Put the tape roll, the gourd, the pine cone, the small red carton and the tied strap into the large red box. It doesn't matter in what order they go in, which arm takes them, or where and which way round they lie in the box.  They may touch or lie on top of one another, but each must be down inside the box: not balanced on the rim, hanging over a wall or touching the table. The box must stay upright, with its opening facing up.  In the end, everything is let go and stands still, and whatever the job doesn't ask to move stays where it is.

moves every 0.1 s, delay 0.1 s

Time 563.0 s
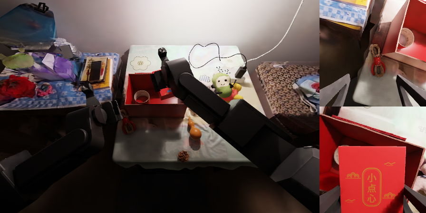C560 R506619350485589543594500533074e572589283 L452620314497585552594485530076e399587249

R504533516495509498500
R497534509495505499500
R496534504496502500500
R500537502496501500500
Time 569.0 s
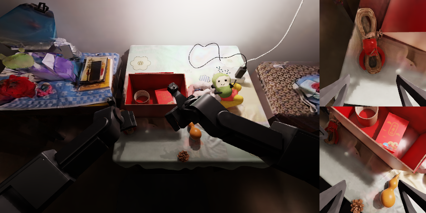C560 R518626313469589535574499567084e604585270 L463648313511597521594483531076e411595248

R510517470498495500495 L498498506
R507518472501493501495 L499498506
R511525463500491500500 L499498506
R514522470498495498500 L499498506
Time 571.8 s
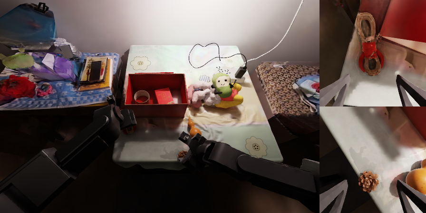C560 R526647285458586528555500584079e617582252 L463647314511597522594483531076e411595250

R502501498
hold
hold
R502503494
R504506489
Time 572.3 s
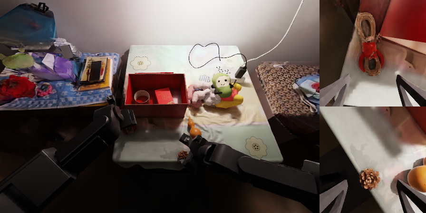C560 R527647285458586528555499584079e618582251 L463647314511597522594483531076e411595250

R502515490
R499522497
R496526504
R492526504
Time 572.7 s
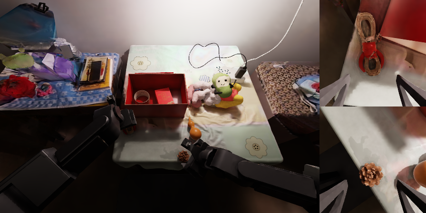C560 R529654283459587528555499583079e617583250 L463647314511597522594483531076e411595250

R490521502
R494517502
R496509502500500500495
R495503501499500500495
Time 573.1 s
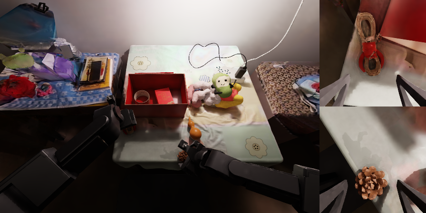C560 R527661283460587527555499583078e614586250 L463647314511597522594483531076e411595250

R495499501500500500490
R494498502500500501490
R493498501500499501490
R494498502500500501490
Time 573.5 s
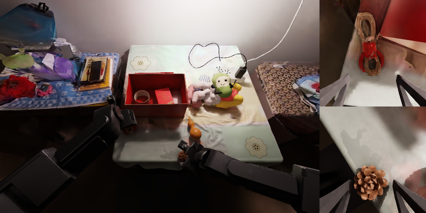C560 R528661283460588527555499584063e614586250 L463647314511597522594483531076e411595250

R493498502501500501490
R493498503501500502490
R493498502500500502490
R495498501500500501490
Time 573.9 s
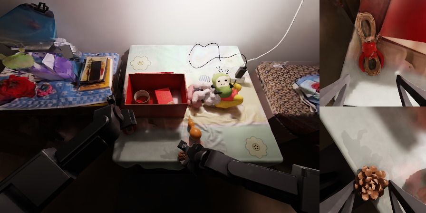C560 R527661283460587527555499584047e614586250 L463647314511597522594483531076e411595250

R495498502500500501490
R495498502500500501490
R495498502500500501495
R495498502500500501495
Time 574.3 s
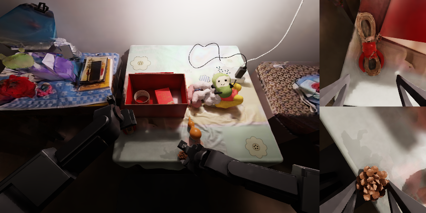C560 R527661283460587527555499584046e614586250 L463647314511597522594483531076e411595250

R497487501500500501495
R499475501500500501505
R495457510502501504500
R496447519503503504500
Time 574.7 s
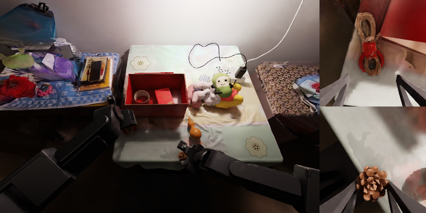C560 R527655281460588525554501584046e615584251 L463647314511597522594483531076e411595250

R487447536504504506500
R479450550506504508500e493501516
R478457559508505507500e487505519
R473460555506506508500
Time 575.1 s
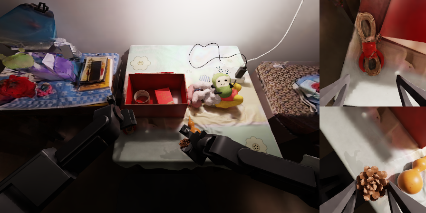C560 R526642293459586530559500581046e616582254 L463647314511597522594483531076e411595250

R473461555506505507500
R477461558507506507500
R480464556506506506500
R481467552505506505500
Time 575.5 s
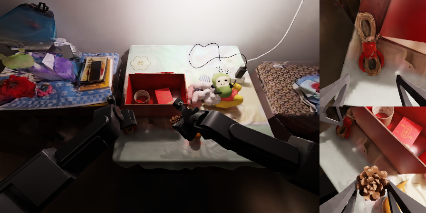C560 R516628314454579539565500576046e609584263 L463647314511597522594483531076e411595250

R483471544505505505500
R485475536504503504500
R492485520502502503500
R495490512e494503503
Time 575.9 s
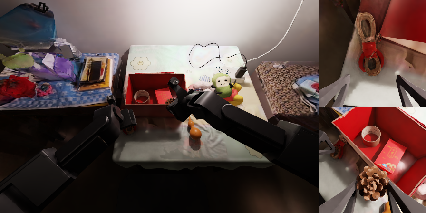C560 R512621325453576544568500573046e604584269 L463647314511597522594483531076e411595250

R497495505e496504499
R496495504
R496497502
R496497501
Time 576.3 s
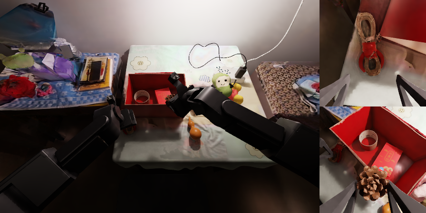C560 R512619328453575546569500572046e603584270 L463647314511597522594483531076e411595250

R496497501
R496497501
R496497501
R496497501
R497498501
R498499501
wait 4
R498500511500504500500
R495501521501508501500
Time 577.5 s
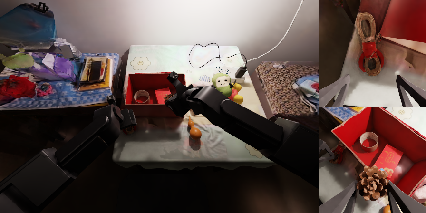C560 R511619329453575546570500571046e601586271 L463647314511597522594483531076e411595250

R491500532502512502500
R490501537502514501500
R492500533502511501500
R492498535502511501500
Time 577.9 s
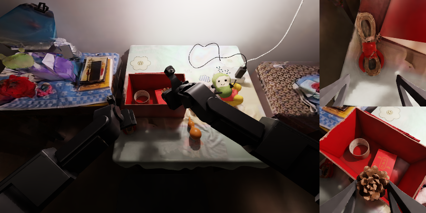C560 R507621338459574554580501560046e593589273 L463647314511597522594483531076e411595250

R495498540503514500500
R492498539503513501500
R492508533500509500500
R498520531496508497500
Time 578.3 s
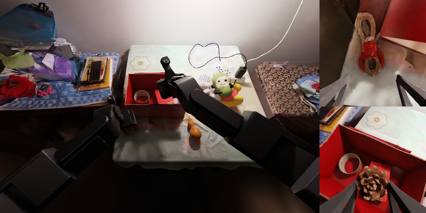C560 R503622352468572562589501545046e581590278 L463647314511597522594483531076e411595250

R501527531494509496500
R500529524494506497500e476498512
R500532516492502497500e480498509
R505533511492502496500
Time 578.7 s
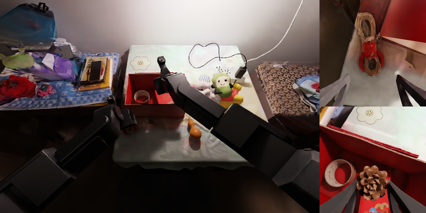C560 R502635359476579556592501539046e573590282 L463647314511597522594483531076e411595250

R507519511495502497500
R503511511497501498500
R501509511497500498500
R500510509496500499500
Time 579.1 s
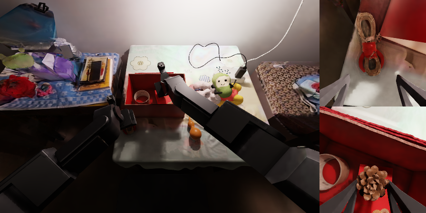C560 R504644361480584550593500538046e569590284 L463647314511597522594483531076e411595250

R501508508497500499500
R502506508
R501503509499501499500
R500502508
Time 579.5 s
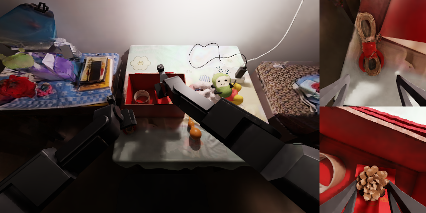C560 R504648361481586547593500537046e566589286 L463647314511597522594483531076e411595250

R499501508499500500500
R500502507
R501501508499500499500
R500498507500501499521
